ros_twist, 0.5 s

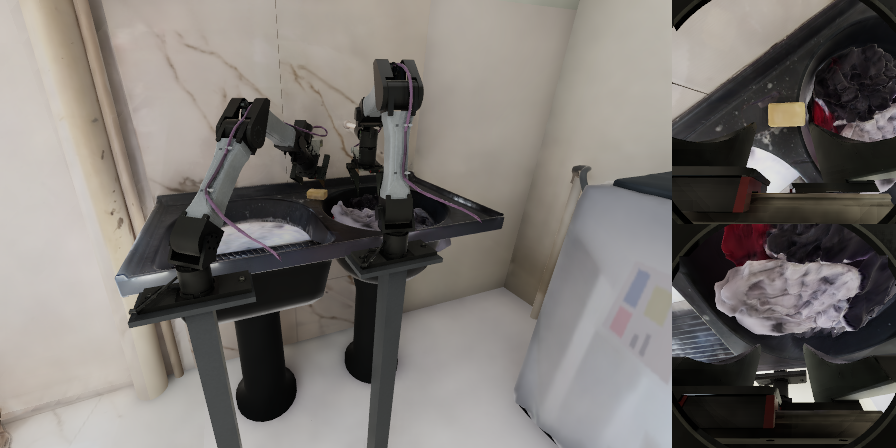R 292 -291 81, 11 -2 -99, -17 -99 0, 69. L 500 -160 70, 63 -49 -60, -62 -79 0, 87. Camera -583 138 384, 86 -31 -40, -34 -94 0

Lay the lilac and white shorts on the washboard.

right_twist: {linear: {x: 0.009, y: -0.004, z: -0.101}, angular: {x: 0.00, y: -0.02, z: 0.00}}
right_gripper: {position: 0.070}
left_twist: {linear: {x: 0.012, y: -0.028, z: -0.051}, angular: {x: -0.01, y: 0.00, z: 0.04}}
left_gripper: {position: 0.087}
